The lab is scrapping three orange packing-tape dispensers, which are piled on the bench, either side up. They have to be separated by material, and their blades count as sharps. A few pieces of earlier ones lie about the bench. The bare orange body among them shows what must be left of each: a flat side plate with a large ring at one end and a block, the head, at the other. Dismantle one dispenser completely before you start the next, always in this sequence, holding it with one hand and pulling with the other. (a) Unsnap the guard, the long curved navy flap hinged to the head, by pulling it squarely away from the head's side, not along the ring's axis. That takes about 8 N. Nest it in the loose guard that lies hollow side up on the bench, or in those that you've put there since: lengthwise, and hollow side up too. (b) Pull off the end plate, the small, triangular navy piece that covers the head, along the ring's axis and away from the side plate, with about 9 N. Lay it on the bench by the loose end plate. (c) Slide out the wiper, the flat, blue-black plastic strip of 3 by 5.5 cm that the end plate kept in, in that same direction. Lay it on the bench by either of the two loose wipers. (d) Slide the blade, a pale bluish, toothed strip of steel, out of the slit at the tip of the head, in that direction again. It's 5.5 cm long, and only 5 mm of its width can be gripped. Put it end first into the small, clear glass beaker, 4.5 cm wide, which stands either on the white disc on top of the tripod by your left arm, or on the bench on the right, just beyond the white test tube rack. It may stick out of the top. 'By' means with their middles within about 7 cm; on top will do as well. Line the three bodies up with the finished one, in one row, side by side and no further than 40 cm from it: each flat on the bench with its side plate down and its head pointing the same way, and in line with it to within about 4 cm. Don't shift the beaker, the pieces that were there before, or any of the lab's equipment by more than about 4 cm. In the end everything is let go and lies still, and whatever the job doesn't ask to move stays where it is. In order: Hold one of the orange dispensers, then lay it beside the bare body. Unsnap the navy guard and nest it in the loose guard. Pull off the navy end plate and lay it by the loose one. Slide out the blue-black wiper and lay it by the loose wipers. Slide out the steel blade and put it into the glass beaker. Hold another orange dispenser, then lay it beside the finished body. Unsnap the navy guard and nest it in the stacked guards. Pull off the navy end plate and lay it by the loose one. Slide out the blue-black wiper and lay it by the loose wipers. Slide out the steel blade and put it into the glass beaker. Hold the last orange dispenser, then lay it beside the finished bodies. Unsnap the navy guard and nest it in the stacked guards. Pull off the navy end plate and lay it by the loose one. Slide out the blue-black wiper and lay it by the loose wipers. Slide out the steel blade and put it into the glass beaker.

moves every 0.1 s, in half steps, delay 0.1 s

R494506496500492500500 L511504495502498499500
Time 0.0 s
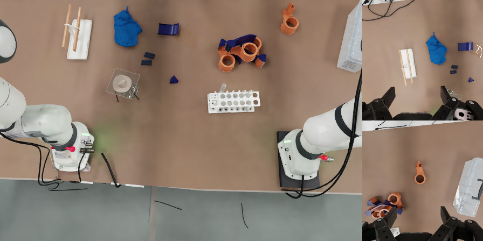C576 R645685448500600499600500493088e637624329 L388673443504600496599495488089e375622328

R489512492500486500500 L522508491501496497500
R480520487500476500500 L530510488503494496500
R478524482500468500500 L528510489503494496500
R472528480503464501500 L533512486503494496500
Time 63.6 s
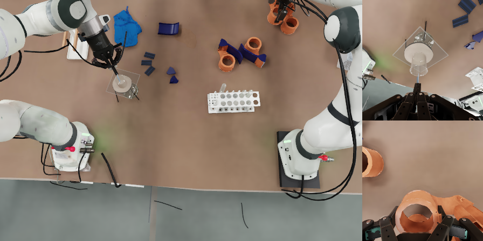C576 R620775459500600498504502600078e629647357 L434733358530581449586500551000e376616297

R497532504 L501524502
R498524501 L502520499
R498524501 L502516499
R498522501 L502514499
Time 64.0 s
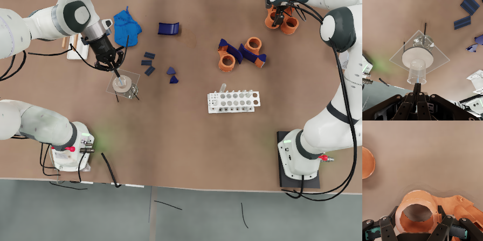C576 R620780459500600498505502600078e629650359 L434737358530581450586500551000e376616299

R498518501 L502512499
R498512501 L504510500
R498512501 L504510498
R499514503 L502510499
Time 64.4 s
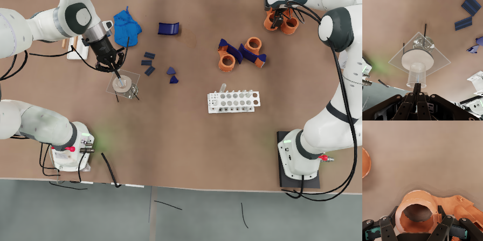C576 R620783459500600498505502600078e629652360 L434738358530581450586500551000e377616300

R499514503 L502508499
R498508501 L502506499
L502504499
R500500500500500500514 L502504499500498500514
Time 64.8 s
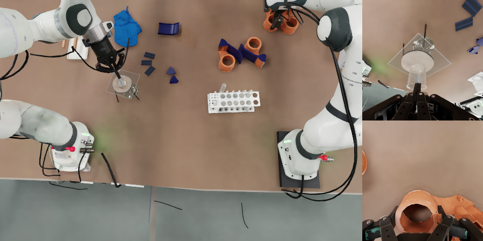C576 R620785460500600499505502600078e629653361 L434739358530581450586500551000e377616301

R500500500500500500511 L502502499500498500514
R500500500500500500511 L502502499500498500512
R497500499500500500505
hold
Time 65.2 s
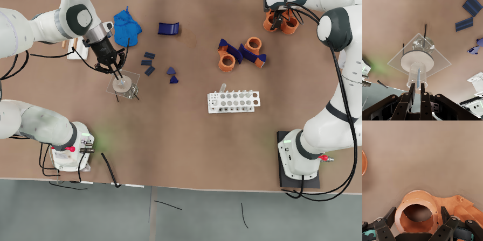C576 R620785460499600499505501600088e629653361 L434740358530581450585500552015e377616301

hold
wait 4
R500466500 L501472502
R500434500 L501446502
R491400487 L515428513505500497540
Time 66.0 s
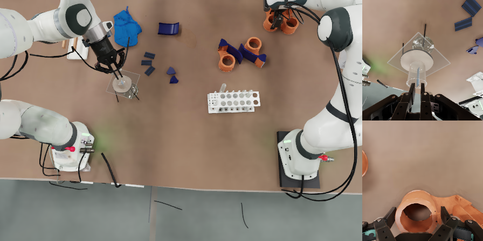C576 R619776460500600499505501600088e629648357 L435733359531581451585499552016e376616298

R480396472 L526436525510500497540
R462440459500496500500 L536458532513498498540
R453480450 L537470531513498498540
R449506447500494500500 L537476531513498496540
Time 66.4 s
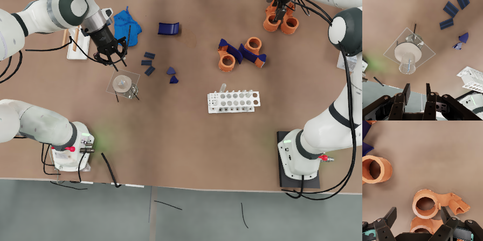C576 R612764453499600498503502600088e628640350 L441724364533585458585493553043e375617293

R469500469 L523484520509498496540
R471494468500496500500 L527488523510498497536
R463502460500496500500 L533488531514498497528
R447506446502494499500 L545484538518498496519
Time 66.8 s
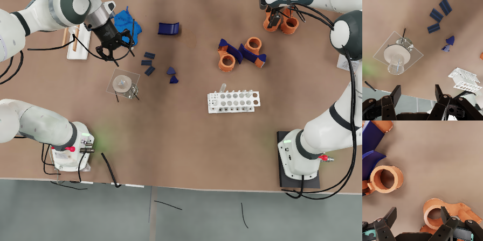C576 R603765443499600498499502600088e626636345 L448721371537587468583484553083e375617293

R463500465 L529490523510498497510
R472500467500498500500 L528492524510496497500
R465504461500496500500 L536488533514498497500
R445504447500494500500 L548484539519498497500
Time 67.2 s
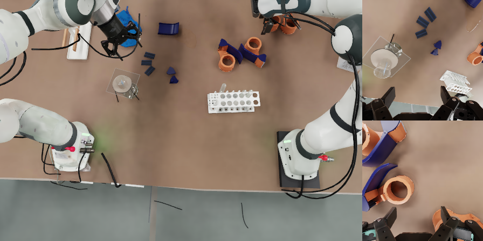C576 R596766436500600499496501600088e624633342 L454718376539589477582478553089e376617293

R462500463 L529492523511498499500
R471500468500496500500 L527494527510498497500
R467504465500494500500 L534488532514498497500
R447504446502494499500 L546484540519498497500
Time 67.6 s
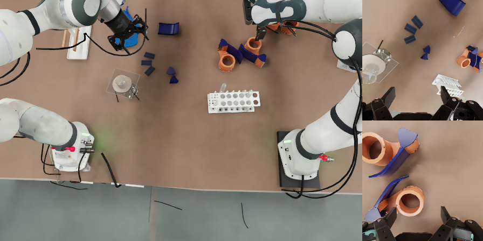C576 R588766428500600499492501600088e622631338 L461716382541590486580471552089e377617293

R464500464 L532492524511498499500
R471502468500496500500 L527492527511498499500
R464504464500494500500 L533490535514498497500
R445504447500494500500 L545484538519498497500
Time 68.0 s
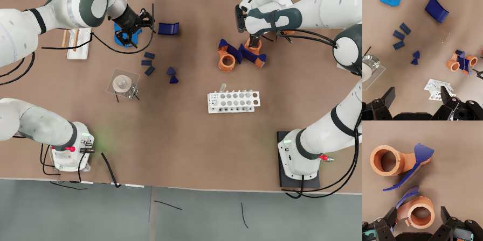C576 R577767418500600499488501599088e620629334 L469712389544590498579463549089e379617295

R462500463 L529494523511498499500
R472500469500498500500 L527492527511498499500
R465502466500496500500 L533488535515498499500
R448504450500494500500 L544486539517498498500
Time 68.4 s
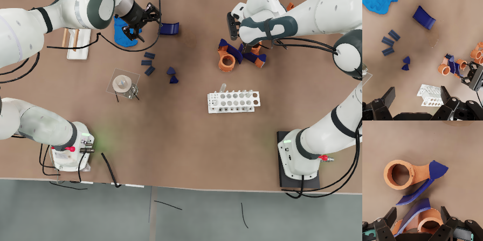C576 R569767410500600499485501599088e618628331 L476710395545589508577457547089e381617298

R464500462 L532494524511498499500
R480500477503498501500 L520494523509498500500
R481502480503496501500 L520492522509498500500
R473504473 L523492520509498500500
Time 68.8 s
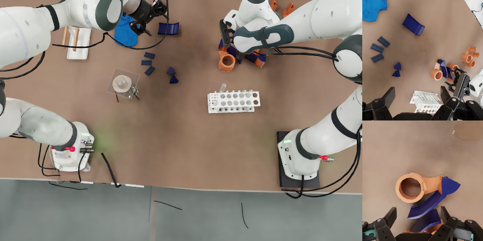C576 R563768403500600500482500598088e617627329 L481708400546588515576453545089e382617300

R479502479 L518498518507500501500
R488500488500498500500 L513498513
R490500489 L512498512504498500500
R488500488 L510498511
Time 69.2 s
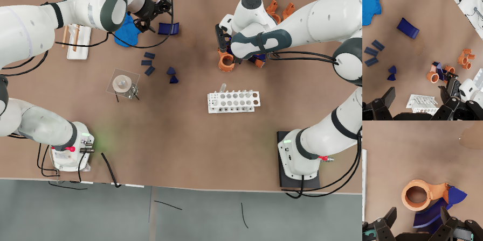C576 R560768401500600500481500598088e616627328 L484707402546587518576451544089e383617302

R488498490 L509498509504500500500
R490500489 L507498510
R491500491 L510498511504500500500
R495500494 L506502508
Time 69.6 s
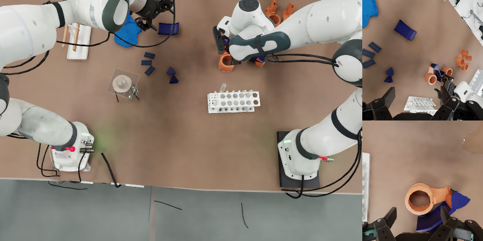C576 R558768398500600500481500598088e616626328 L485706403546586521575450542089e384617302

L504502504
hold
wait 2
R501528502
R501550502502498499500
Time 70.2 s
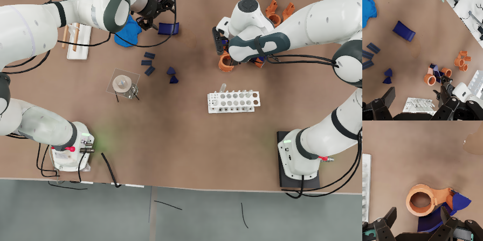C576 R558770398500600500481500598088e615628329 L486707404546586522575449542089e384617303

R499550503
R497538504
R497524504
R499532503
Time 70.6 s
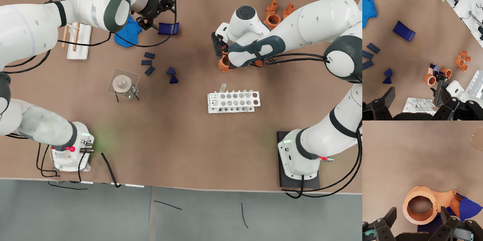C576 R558777398501600501480499598088e613630333 L486707404546586521575450542089e384617303

R497532504
R500520504
R497514504
R499516503
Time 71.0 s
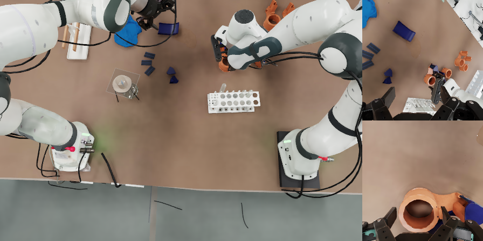C576 R558782398500600501480499598088e611633336 L486707404546586521575450542089e384617303

R499518503
R499518503
R499512503
R498506501
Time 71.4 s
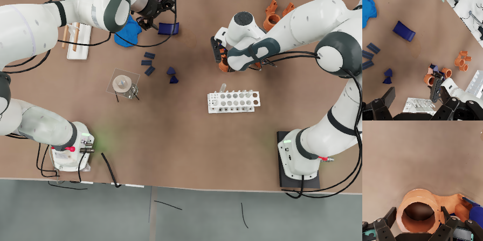C576 R558785398500600501480499598088e610634337 L486707404546586521575450542089e384617303

hold
R499502503500500500460
R499502503500500500460
R499502503500500500460
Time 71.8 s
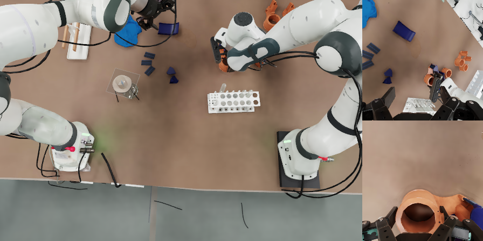C576 R558785399500600501480499598079e610634337 L486707404546586521575450542089e384617303

R498502501500500500460
R498502501500500500460
R500502500500500500460
hold
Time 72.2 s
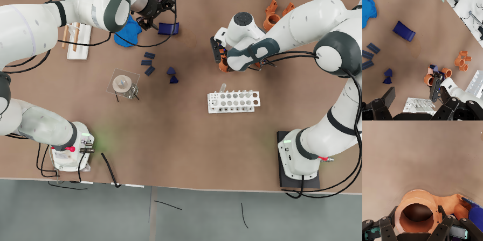C576 R558785399500600501480499598078e611633336 L486707404546586521575450542089e384617303

hold
R500472500
R500442500
R499442498
R496440497498502501490
R491444500
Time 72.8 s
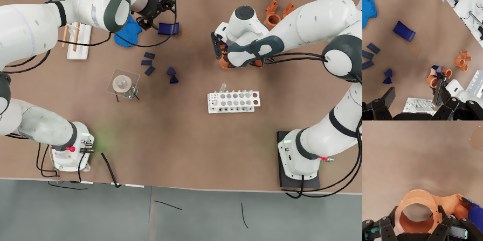C576 R557776399500600501481499598078e613629332 L486707404546586521575450542089e384617303

R489428505497502504490
R480432505492512511490
R471452510487522520490
R462464519484524521490
